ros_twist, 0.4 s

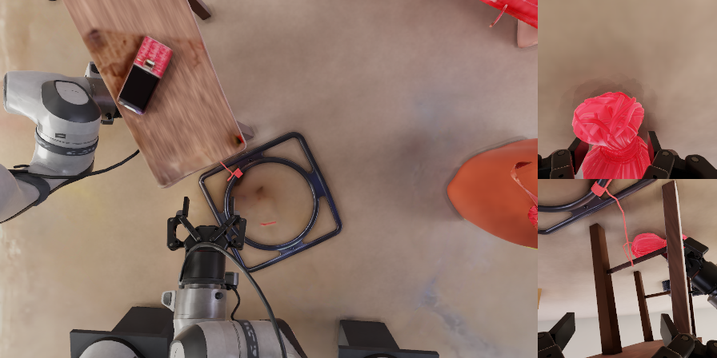R 417 85 238, 84 7 -54, -3 100 8, 88. L 619 228 21, 5 -62 -79, 99 -4 10, 64. Camera 541 -42 828, -13 2 -99, 5 -100 -2

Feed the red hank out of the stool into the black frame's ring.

right_twist: {linear: {x: 0.000, y: -0.001, z: 0.001}, angular: {x: 0.00, y: 0.00, z: 0.00}}
right_gripper: {position: 0.088}
left_twist: {linear: {x: -0.001, y: 0.002, z: 0.001}, angular: {x: -0.01, y: 0.00, z: 0.00}}
left_gripper: {position: 0.019}
